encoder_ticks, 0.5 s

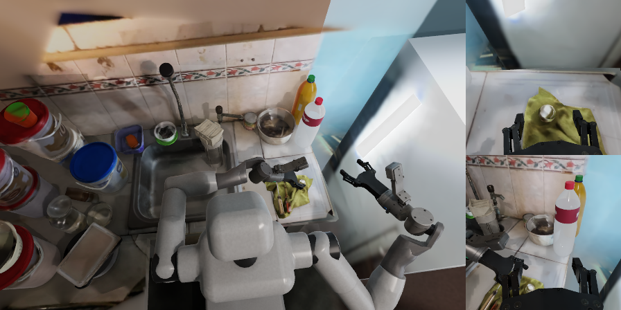R joints -48 30 89 -124 51 44 67, 262 -423 477, 89 40 -24, 41 -91 1, 72. L joints -72 0 87 -87 -75 41 5, 334 -299 252, 10 -78 -62, -99 -13 0, 72. Camera -101 22 1325, 48 -3 -88, -11 -99 -2
1504,2395,3066,639,2630,2549,2815,72,1232,2047,3032,1057,1193,2510,2101,72

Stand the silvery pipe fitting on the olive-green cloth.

done
